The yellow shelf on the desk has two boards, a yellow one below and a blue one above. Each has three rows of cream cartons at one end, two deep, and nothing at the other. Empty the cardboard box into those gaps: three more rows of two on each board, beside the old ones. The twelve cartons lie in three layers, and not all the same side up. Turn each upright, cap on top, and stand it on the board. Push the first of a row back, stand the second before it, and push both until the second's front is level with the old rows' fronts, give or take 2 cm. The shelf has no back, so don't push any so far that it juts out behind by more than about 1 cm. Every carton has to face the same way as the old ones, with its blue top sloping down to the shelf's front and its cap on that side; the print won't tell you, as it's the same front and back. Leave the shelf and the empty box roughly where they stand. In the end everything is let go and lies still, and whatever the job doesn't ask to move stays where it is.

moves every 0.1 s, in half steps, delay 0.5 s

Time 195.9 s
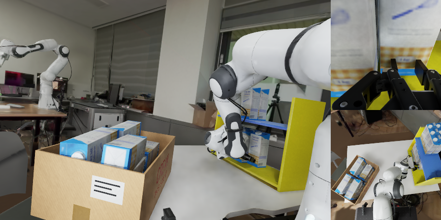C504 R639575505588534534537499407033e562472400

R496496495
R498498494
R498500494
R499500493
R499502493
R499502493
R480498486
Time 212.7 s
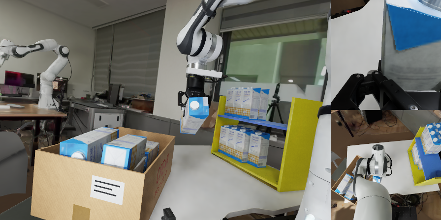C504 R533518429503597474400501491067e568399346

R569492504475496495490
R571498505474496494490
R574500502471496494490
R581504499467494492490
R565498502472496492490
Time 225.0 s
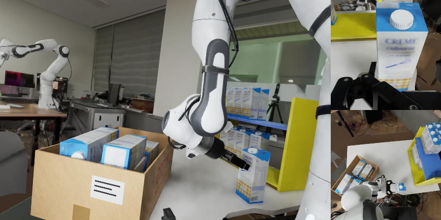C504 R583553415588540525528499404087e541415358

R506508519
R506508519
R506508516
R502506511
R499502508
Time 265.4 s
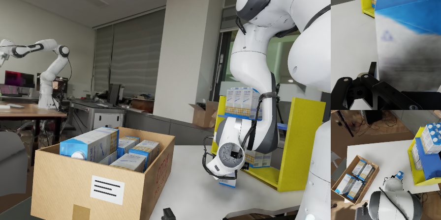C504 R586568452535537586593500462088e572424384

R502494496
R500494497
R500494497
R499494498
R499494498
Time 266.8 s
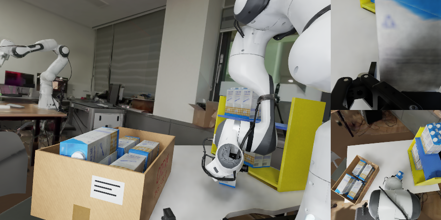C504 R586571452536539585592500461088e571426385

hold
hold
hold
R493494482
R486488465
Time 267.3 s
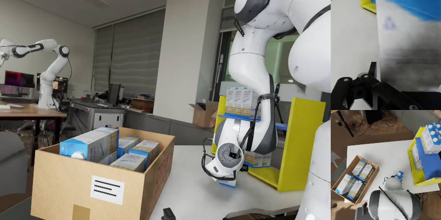C504 R586570452535539585592500461088e571425385

R476478442
R470468426
R475466437
R470452444506506498500
R467440452504514499500
R458424470504530499500
R453412485503538500500
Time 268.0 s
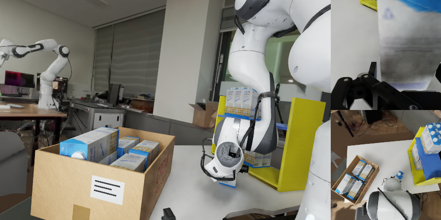C504 R583570446536542584592500461088e570424383

R452410499500546500500
R451416511497548503500
R456428520495550504500
R458442525494552505500
R466462534494552505500
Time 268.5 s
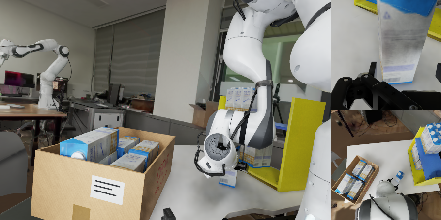C504 R578562435545542579587500450088e567417376

R470478539495552504500
R478490545497554503500
R482502547496556501500
R487514549494556500500
R489522549493556498500
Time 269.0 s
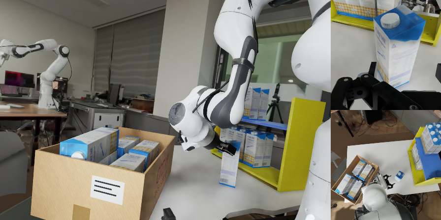C504 R569547435568544559566501425088e564410366

R495528549493558498500
R499532551493560498500
R508538552493560498500e474600586
R513542552492560499500e475606585
R518544551493560498500
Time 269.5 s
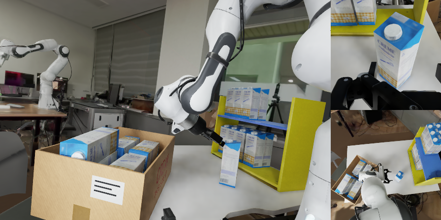C504 R565541442580550533537503407088e563412369

R515546548492560497500
R515548545493560495500
R515552545493560495500
R528554529493544495500
R533556514495530494500
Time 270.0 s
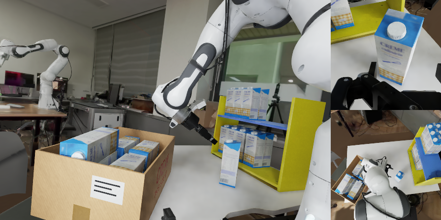C504 R564543449584555503502503400088e561423380

R538552499493520492500
R538542489493514492500
R534534487495512491500
R531530487495510491500
R529530488496510490500
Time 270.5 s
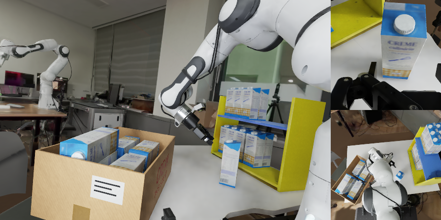C504 R566548457578558476470501405088e561437390

R532530488498508491500
R532532488498508491500
R529530488498508491500
R525528489499508493500
R521526490499506493500
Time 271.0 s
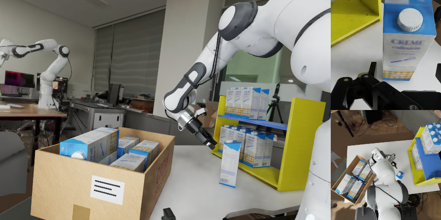C504 R570552457577558471465499406088e562441392

R519524491499506493500
R519524491499506493500
R519524491499506493500
R515522493499506493500
R510514496499504496500
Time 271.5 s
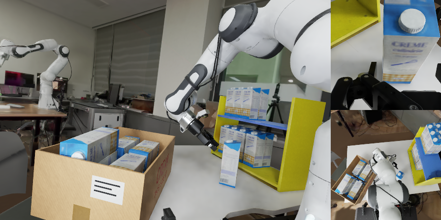C504 R572553456577557470464499407088e563442393

R503506500
R500496503
R500492503
R498492501
R499494498
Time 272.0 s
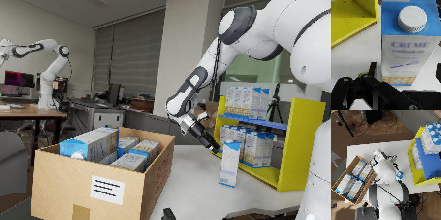C504 R574556455577555468462499407088e563443393

R499496498
hold
hold
hold
hold
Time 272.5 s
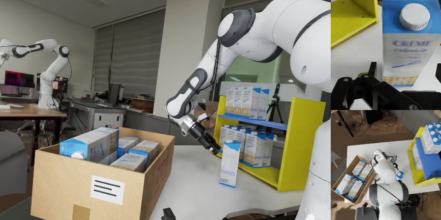C504 R575557455577555468461500408088e563444394

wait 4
R500502497500496500500
R498502494500494500500
R509510492
R523518490
R539528487
R552536487
R559544486
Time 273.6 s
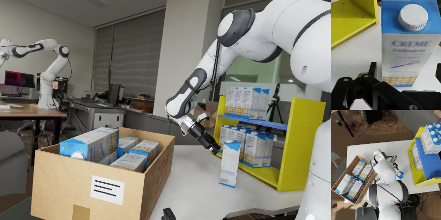C504 R574556455577555468461500408088e563444394

R561546485
R556544486504496502500
R549540487506498500500
R535528491507498502500
R521520497507498502500
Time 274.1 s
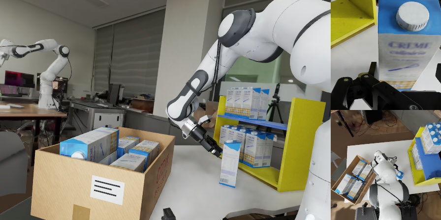C504 R577559452578553467462498407088e564444394

R513512502507496502460
R510510502508496501460
R508510503508496501460
R510508502508496501460
R511510501507498502460
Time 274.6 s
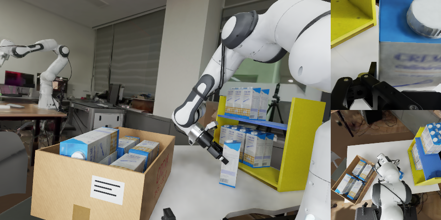C504 R585565450578553466462497407088e567445395

R513510502507498502460
R513510502506498500460
R514510501506498500460
R514510501506498500490
R514510501506498500490
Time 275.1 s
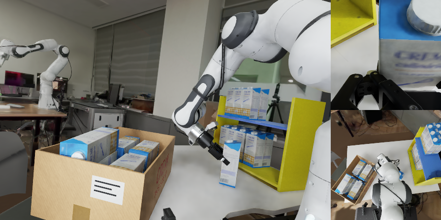C504 R585565450578553467463497407069e567445395

R514510501506498500490
R514510501506498500490
R504484502506498500490
R493460504506498500490
R495430504506496500490
R495400504506496500490
R517388514504486499490
R541384523502476496490
R567408532499462493490
R584434539498454491490
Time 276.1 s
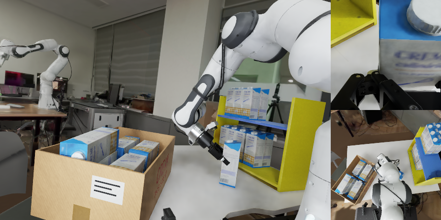C504 R585565450578553467463497407067e567444395

R593454541498448491490
R595464542498446491490e515440466
R593464544499446490490e514442464
R589458545498446489490
R563448530499462490490
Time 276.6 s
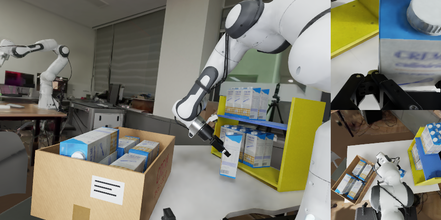C504 R587556455581555478474499404067e568437392

R555444529499464490490
R547444530499466493490
R549446535501466492490
R542444524500474494490
R540446521500478494490
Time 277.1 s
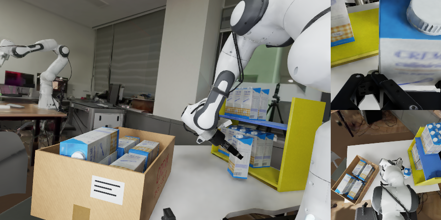C504 R602560464585552503504499400067e572433390

R535444520502480493490
R531444521502480493490
R530444519502482493490
R528444518503484495490
R528444518503486495490
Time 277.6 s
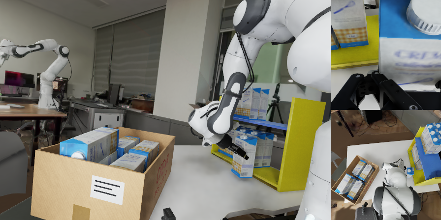C504 R609561469584550518522499402067e574432389

R527444519505486496490
R526444517506488495490
R520444514506490495490
R516442510506494495490
R512442508506496498490
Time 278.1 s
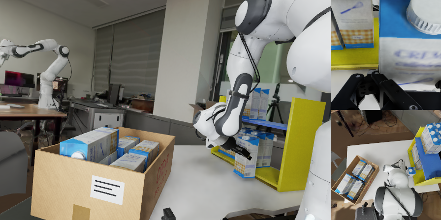C504 R613562471583550526531497405067e575431389

R509442508506496498490
R511442509506496498490
R512442508507496496490
R511446506506498498490
R508456506
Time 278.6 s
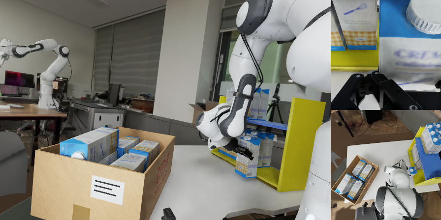C504 R615562473582549529535496406067e576431389

R504470505
R500486503
hold
R497508503
R498510504
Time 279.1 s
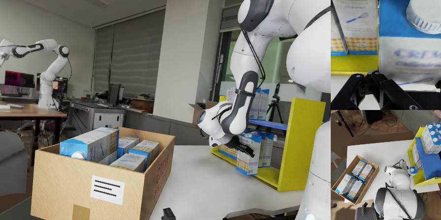C504 R616558473582548531536498407067e576428387

R500508506
R500508506
R500508506
R516508515
R534508524
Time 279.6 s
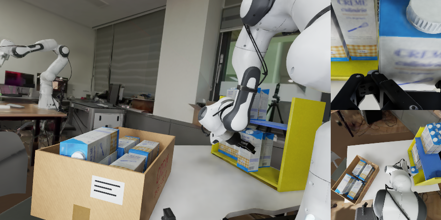C504 R617554473582548532537499407067e577425385

R558508537
R579510548
R582510548
R576512545
R562516539
R550520536
R531528529
R518536524
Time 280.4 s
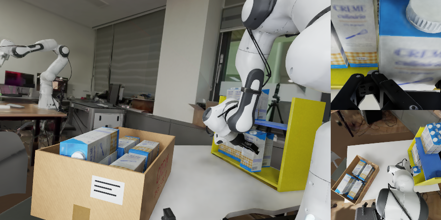C504 R624555476582547532536500407067e579427387

R507530518
R503530516
R502528514
R500532513
R501532510
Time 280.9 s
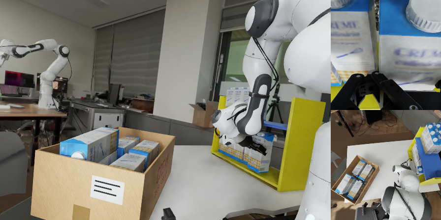C504 R635557481582548531536499407067e584431389

R499536508
R498540504
R497542500500500500520
R496544495498500501520
R495544494498500501520
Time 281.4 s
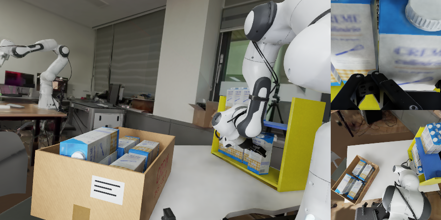C504 R636559482582547532537499407067e584433391

R496544493500502503515
R496544490500502503505
R494546490
R492546488
R492548488
R494544490
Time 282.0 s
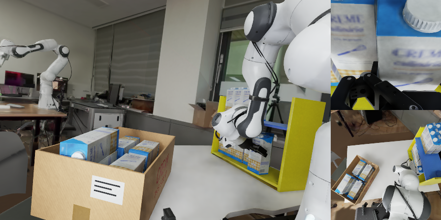C504 R636559482582546533538498407085e584433391

R493532495
R496516501
R497504503
hold
R502496499
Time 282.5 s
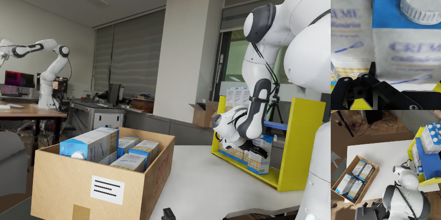C504 R636561481582547533538498407087e584434391

R502496496
R500498494
R499498496
R499498496
R499498496
